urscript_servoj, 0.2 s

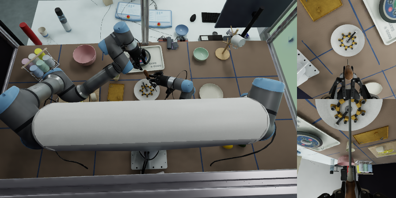R joints 29 -64 100 -23 89 201, 468 -18 278, 47 78 -42, -86 51 0, 24. L joints -53 -148 -97 -72 -148 -117, 492 23 390, -22 -36 -91, 86 -51 0, 52. Camera -165 23 1438, 37 -2 -93, -4 -100 1
servoj([0.5068, -1.1167, 1.7495, -0.3941, 1.5617, 3.5066]) # right
rq_move(185) # right
servoj([-0.9293, -2.5769, -1.6915, -1.2564, -2.5790, -2.0464]) # left
rq_move(104) # left

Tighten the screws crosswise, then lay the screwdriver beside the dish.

rq_move(255) # right
servoj([-0.9198, -2.5767, -1.6878, -1.2694, -2.5725, -2.0591]) # left
rq_move(103) # left
